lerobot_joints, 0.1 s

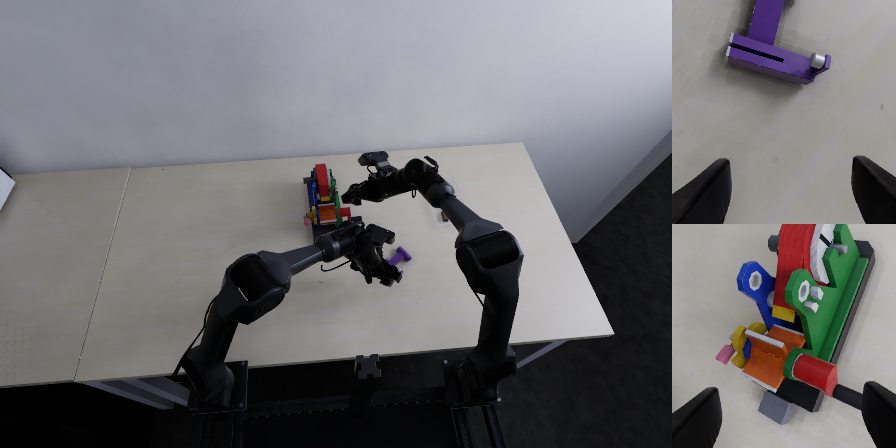R joints 18 116 -91 41 47 -28, 444 -42 181, 30 61 -74, 49 -76 -42, 78. L joints -52 121 -88 -17 48 -6, 254 -94 79, 1 -33 -95, -58 -77 26, 69. Camera -173 20 1005, 54 0 -84, -2 -100 -1
{"right_j1.pos": 18.2, "right_j2.pos": 115.8, "right_j3.pos": -91.5, "right_j4.pos": 41.4, "right_j5.pos": 47.2, "right_j6.pos": -28.3, "right_grip.pos": 78, "left_j1.pos": -51.9, "left_j2.pos": 120.9, "left_j3.pos": -88.0, "left_j4.pos": -16.9, "left_j5.pos": 48.3, "left_j6.pos": -6.3, "left_grip.pos": 69}

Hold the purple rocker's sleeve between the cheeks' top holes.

{"right_j1.pos": 18.2, "right_j2.pos": 115.8, "right_j3.pos": -91.5, "right_j4.pos": 41.4, "right_j5.pos": 47.2, "right_j6.pos": -28.3, "right_grip.pos": 78, "left_j1.pos": -54.1, "left_j2.pos": 131.1, "left_j3.pos": -102.3, "left_j4.pos": -5.4, "left_j5.pos": 42.2, "left_j6.pos": -2.0, "left_grip.pos": 70}
